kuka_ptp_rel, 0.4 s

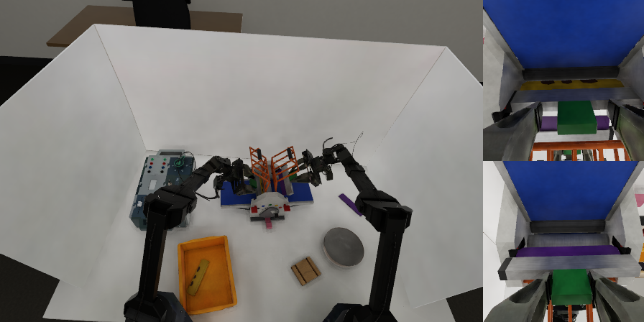R joints 0 41 -21 47 81 70, 506 -137 173, -10 73 -67, -99 -13 0, 32. L joints -15 36 -6 -56 54 -79, 486 16 133, 8 -71 -70, 99 11 0, 61. Camera -73 63 980, 62 1 -78, 5 -100 3

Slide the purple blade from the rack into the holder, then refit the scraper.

R: PTP_REL {A1 0.18, A2 0.07, A3 0.02, A4 0.02, A5 -0.14, A6 0.10}
R: GRIP(0.0)
L: GRIP(61.9)
